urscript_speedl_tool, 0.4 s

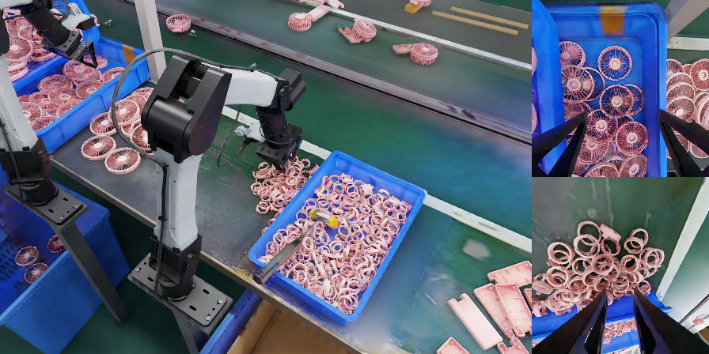R 50 711 670, 22 97 8, 54 -19 82, 36. L -521 639 1006, 23 93 30, 86 -5 -51, 97. Camera 775, 0 75 66, 100 0 0

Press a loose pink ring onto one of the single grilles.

speedl(in_tool([0.001, -0.001, 0.002, -0.01, -0.01, -0.01]), a=5) # right
rq_move(163) # right
speedl(in_tool([0.000, 0.000, 0.000, 0.00, 0.00, 0.00]), a=5) # left
rq_move(0) # left
